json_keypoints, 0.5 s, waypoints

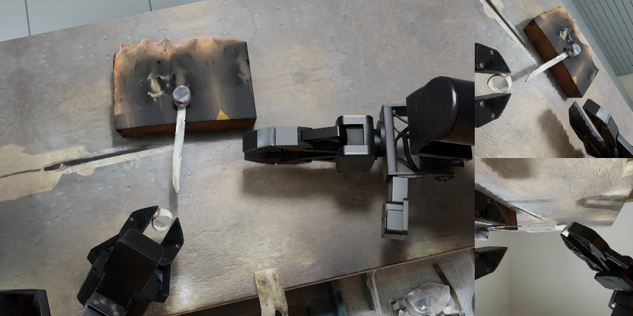R 413 -25 80, 8 99 -7, 4 7 100, 28. L 320 104 67, 68 -32 -66, -55 -82 -17, 26. Camera 143 16 971, 28 -2 -96, -8 -100 0
{"right": {"points": [402.5, -144.5, 88.9, 411.5, -26.9, 56.3, 413.6, -23.6, 104.5]}, "left": {"points": [238.8, 141.6, 147.1, 307.4, 84.7, 63.5, 332.8, 122.5, 71.4]}}

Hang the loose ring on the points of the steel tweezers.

{"right": {"points": [402.6, -144.6, 88.2, 411.3, -26.9, 55.5, 413.3, -23.7, 104.6]}, "left": {"points": [203.7, 125.3, 82.0, 309.5, 70.9, 58.1, 321.2, 104.7, 59.7]}}
